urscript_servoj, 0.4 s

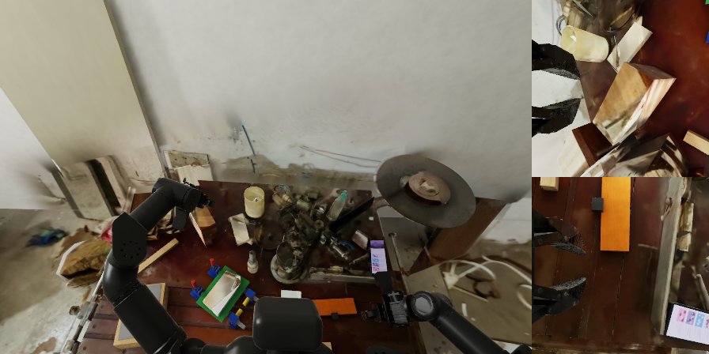R joints -73 -102 85 -133 -124 53 -41, 261 -366 74, 20 3 -98, 14 -99 -1, 39. L joints -135 44 -141 -77 -62 -46 -2, 634 339 249, 54 -9 -84, 30 95 9, 31. Camera -92 34 1226, 68 4 -74, 7 -100 1
servoj([-1.2673, -1.7839, 1.4866, -2.3212, -2.1727, 0.9293, -0.7078]) # right
rq_move(149) # right
servoj([-2.3603, 0.7602, -2.4639, -1.3439, -1.0809, -0.8036, -0.0302]) # left
rq_move(170) # left

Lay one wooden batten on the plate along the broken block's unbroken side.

rq_move(147) # right
servoj([-2.5862, 1.0574, -2.6081, -1.5741, -1.3498, -1.0024, 0.2126]) # left
rq_move(168) # left
